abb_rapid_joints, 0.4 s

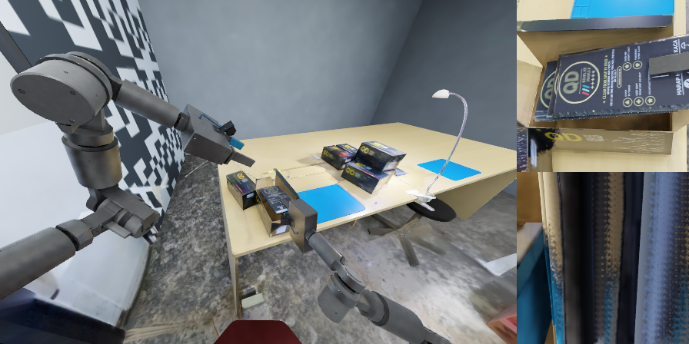R joints 123 -86 26 108 -26 -68 144, 457 -97 179, 91 33 -24, 23 8 97, 25. L joints -164 -100 121 -104 -48 107 -6, 426 45 424, 43 -66 -62, -89 -41 -19, 74. Torso joints 166. Base. Camera 54 1 609, 83 0 -56, 1 -100 0
T_ROB_R: MoveAbsJ [123.0,-86.1,25.9,107.9,-26.0,-67.8,144.2], vmax, fine, tool0;
T_ROB_R: g_MoveTo 25.3;
T_ROB_L: MoveAbsJ [-164.2,-100.4,121.0,-103.8,-47.9,106.7,-5.8], vmax, fine, tool0;
T_ROB_L: g_MoveTo 74.0;
Set_torso [166.1];
Set_base [0.0,0.0,0.0];

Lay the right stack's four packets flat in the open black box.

T_ROB_R: MoveAbsJ [123.2,-86.7,26.8,108.1,-24.0,-69.1,142.7], vmax, fine, tool0;
T_ROB_R: g_MoveTo 0.0;
